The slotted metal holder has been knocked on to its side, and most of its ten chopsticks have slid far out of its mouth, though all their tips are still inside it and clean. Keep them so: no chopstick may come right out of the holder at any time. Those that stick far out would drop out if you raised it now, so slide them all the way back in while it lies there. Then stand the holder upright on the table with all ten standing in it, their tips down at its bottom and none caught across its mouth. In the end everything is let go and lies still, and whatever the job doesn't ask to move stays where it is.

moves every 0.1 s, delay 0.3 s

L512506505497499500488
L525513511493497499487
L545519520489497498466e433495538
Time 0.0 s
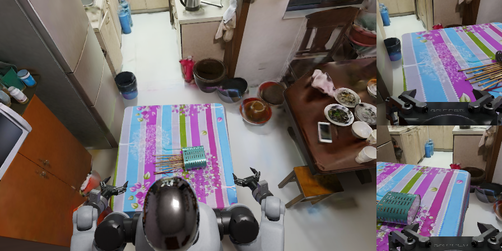C560 R569800356475556579595500530102e569762209 L403802346520559578597498476102e404753199

L555524524487496499473e387476574
L563537520481495500460e384487611
L568547518476494500467e408508643
L567555517472493501460e445534656
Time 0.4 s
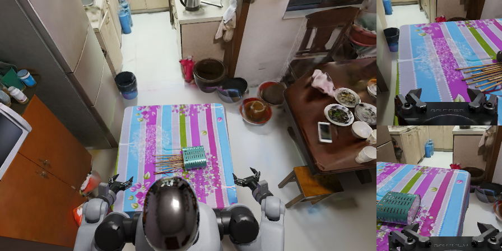C560 R569800356475556579595500530102e569762209 L411806353518565574598494482077e394756208

L561564515468492504462e484549655
L554567515467492505465e518556641
L551564517468493505480e542554622
L539548517476495503495e541536589
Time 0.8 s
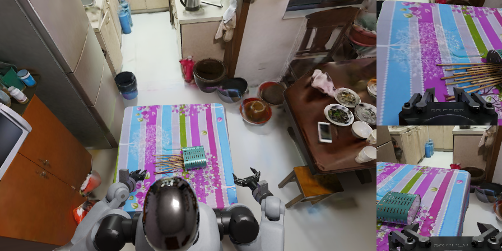C560 R569800356475556579595500530102e569762209 L433817362518577561598483493028e369761242

L522531515486496502500
L504517506493497501500
L502506502e501498509
L498501501e496495505
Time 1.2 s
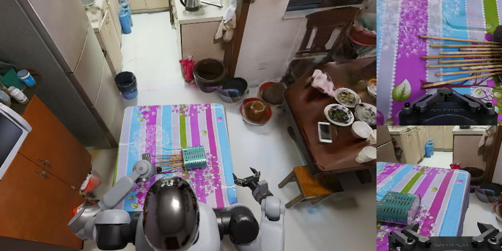C560 R569800356475556579595500530102e569762209 L451837368512594531599485507000e377777280

hold
hold
hold
hold
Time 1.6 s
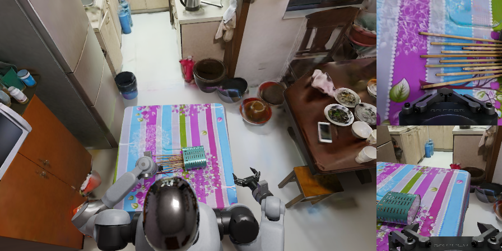C560 R569800356475556579595500530102e569762209 L451840369512595528598485510000e379778284

L486507499
L472513498
L462520496e469473492
L466521496e469470496
L474520498
L485518498
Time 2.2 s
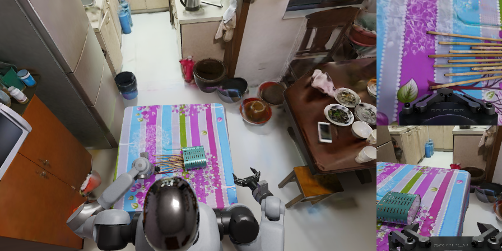C560 R569800356475556579595500530102e569762209 L445843369513595528598484510000e375774282

L494512496e493491503
L496505497e494492505
hold
hold
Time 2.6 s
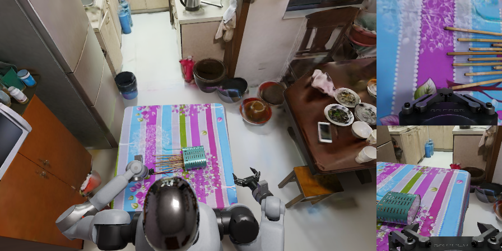C560 R569800356475556579595500530102e569762209 L437850368512595528598485510000e367767280

hold
L500502500
L500504500
L500505500e494490510
L500505500e492486513
L497504501
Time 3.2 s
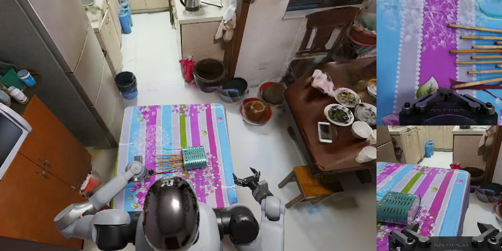C560 R569800356475556579595500530102e569762209 L436851367512595528598485510000e366765281

L499505500
L499505500e496492509
L499505500e495490511
L500500500
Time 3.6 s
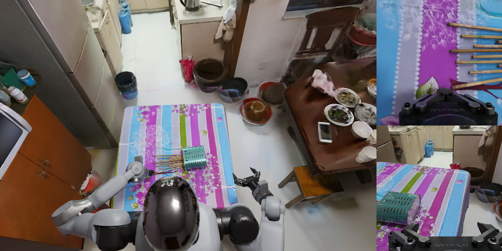C560 R569800356475556579595500530102e569762209 L436853367512595528598485510000e364762284

L500500500500500500500
hold
hold
hold
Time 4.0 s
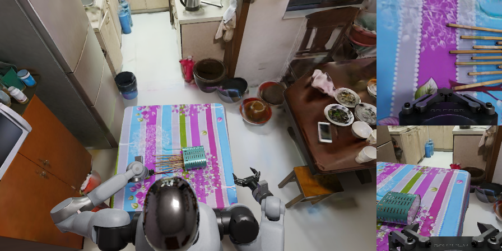C560 R569800356475556579595500530102e569762209 L437853368512595528598484510000e363760287

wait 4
L500499498
L500497496499500501500
L518497501
L537498508e520516524
L549498512e527519531
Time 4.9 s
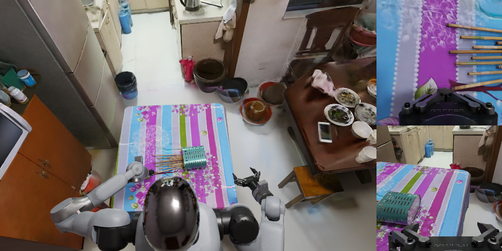C560 R569800356475556579595500530102e569762209 L436853368512595528598485510000e363760288

L544499514
L546499513
L546499513
L531499510
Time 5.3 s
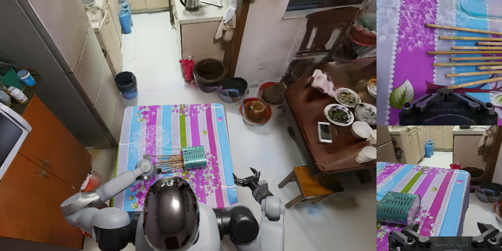C560 R569800356475556579595500530102e569762209 L450853370511595527598485510000e370766295

L516500506e509497518
L484494499e483482504
L462487493
L444490501
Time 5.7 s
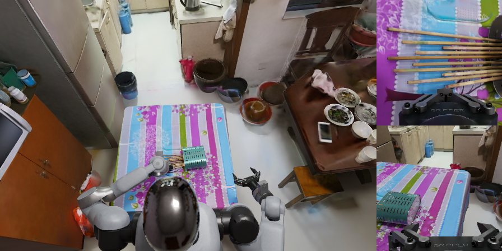C560 R569800356475556579595500530102e569762209 L465853375512595527598485510000e380772302

L444496509
L464504510
L490511504
L526508500
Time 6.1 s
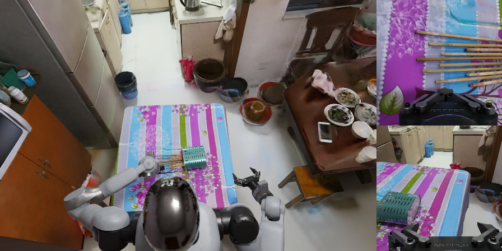C560 R569800356475556579595500530102e569762209 L449850374512595527598485509000e370764300

L541503504e525515524
L552498507e531517529
L548499509
L533500505
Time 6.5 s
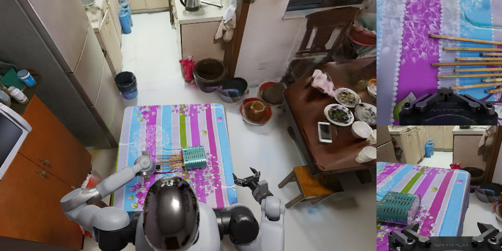C560 R569800356475556579595500530102e569762209 L448853375511596527598486510000e370763299

L517499504
L484493502
L465487498e471477491
L452490502e465471487
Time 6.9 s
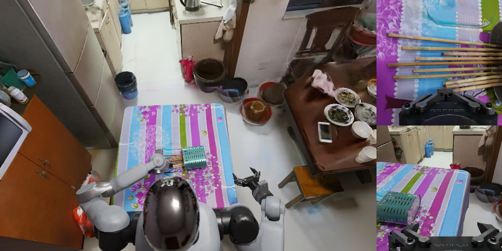C560 R569800356475556579595500530102e569762209 L465853378512595527598485509000e379768307

L455495506
L453499508
L451499510
L471505506
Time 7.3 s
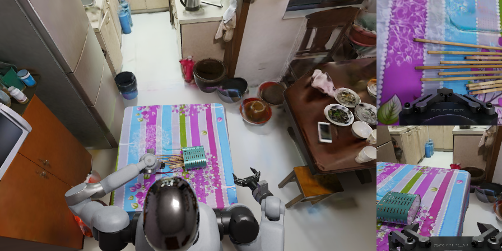C560 R569800356475556579595500530102e569762209 L450850377512596527598485510000e370761304

L493510503
L523507501
L537503503e519511522
L546499505e524513526
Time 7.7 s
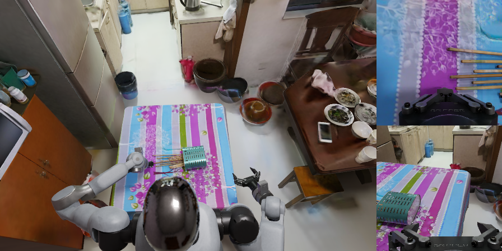C560 R569800356475556579595500530102e569762209 L435851380511595528598486510000e364755300

L543498507
L543499506
L544499506
L530499505
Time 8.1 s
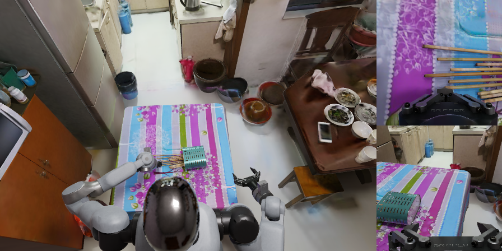C560 R569800356475556579595500530102e569762209 L447853381512595527598485510000e369759305

L516499503
L485494501
L464487498
L449490503
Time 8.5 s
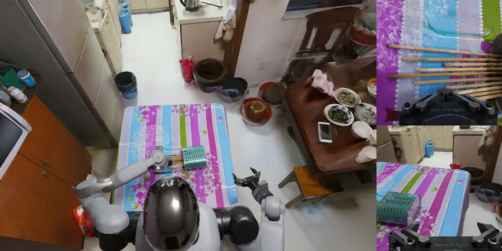C560 R569800356475556579595500530102e569762209 L464853383512595527598485509000e379765312

L452496506
L471500504
L490499503
L504499499
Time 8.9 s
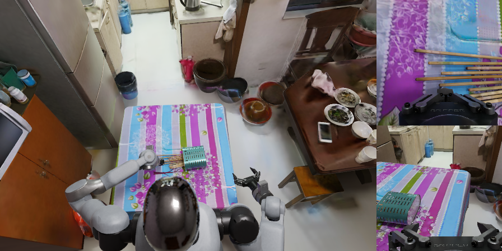C560 R569800356475556579595500530102e569762209 L449850383512595527598485510000e371759308

L503499499
L503499500
L503499500
L502499500
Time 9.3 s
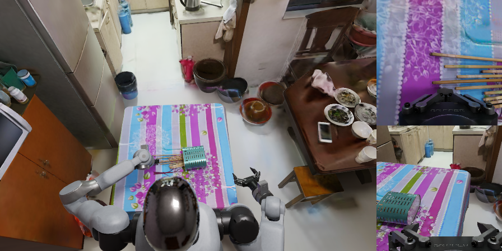C560 R569800356475556579595500530102e569762209 L443850384511595528598486510000e368757305

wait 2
L502504500
L504509500
L520509502
L533506503
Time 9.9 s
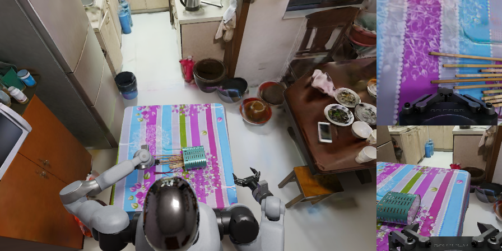C560 R569800356475556579595500530102e569762209 L444850383512595528598485510000e369757306

L543501504e527512523
L540500506e528510523
L527501505
L513502503
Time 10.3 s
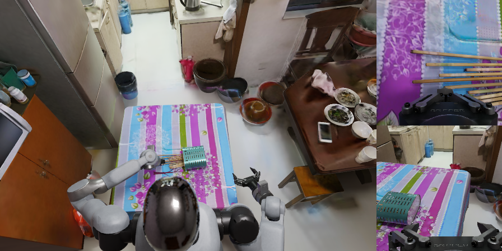C560 R569800356475556579595500530102e569762209 L455852384512595527598485509000e374761310

L480496500
L460488497
L445491500
L449497501
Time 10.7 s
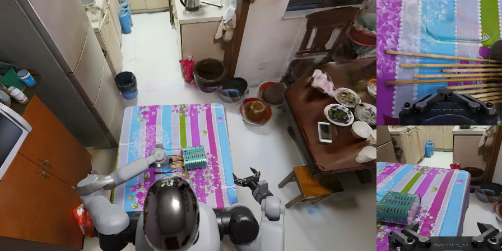C560 R569800356475556579595500530102e569762209 L464852385512595527598485509000e379763314

L446502501
L445502503
L467507502
L489512501
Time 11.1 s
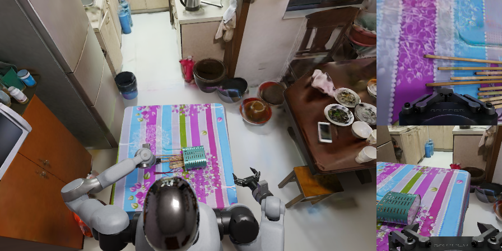C560 R569800356475556579595500530102e569762209 L444850385512595527598485509000e368756307

L522509500e511505515
L537505503e520510523
L547499506
L545500506
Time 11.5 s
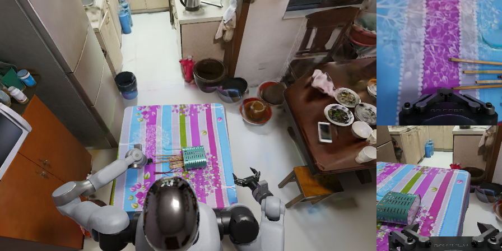C560 R569800356475556579595500530102e569762209 L435852385512595528598485510000e365752304

L545501506
L545501506
L529501504
L514501503
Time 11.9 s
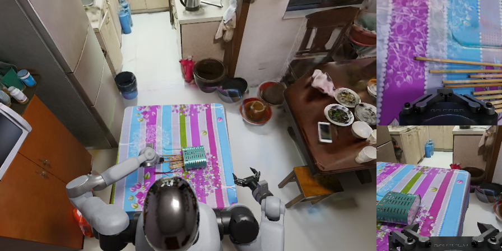C560 R569800356475556579595500530102e569762209 L453852387512595527598485509000e373758313

L483496501
L465489498
L450492503
L454497507
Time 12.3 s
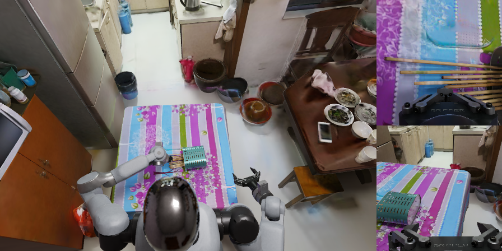C560 R569800356475556579595500530102e569762209 L463852389512595527598485509000e380761317

L471505506
L491511504
L518509501e512503513
L530505501e519506519
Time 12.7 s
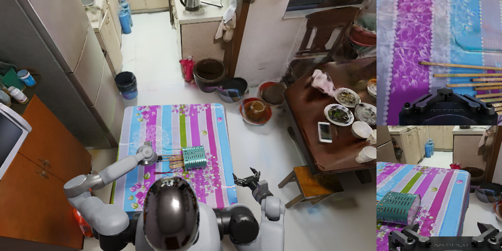C560 R569800356475556579595500530102e569762209 L447850389512595527598485509000e371756312

L538500505
L537501505
L524501503
L513500502
